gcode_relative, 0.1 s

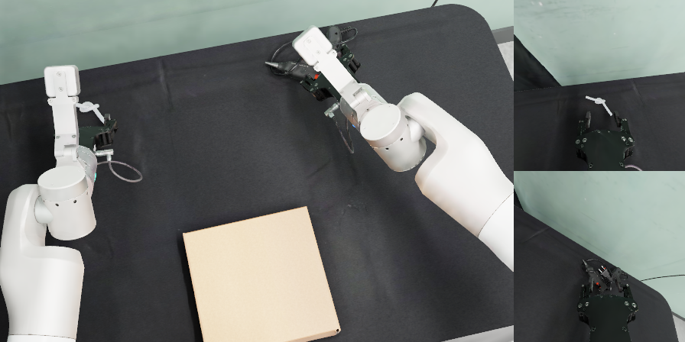R 698 -181 89, 84 13 -52, 37 -84 39, 55. L 683 220 60, 78 -3 -62, -7 -100 -4, 59. Camera 173 42 976, 37 -8 -92, -21 -98 0

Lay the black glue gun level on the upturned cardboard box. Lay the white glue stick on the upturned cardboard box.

T1 G91 G1 X2.8 Y-0.5 Z0.3 A0.2 B0.0 C-1.0 S55.2
T2 G91 G1 X2.4 Y0.7 Z-0.6 A-0.6 B-0.2 C1.4 S59.3
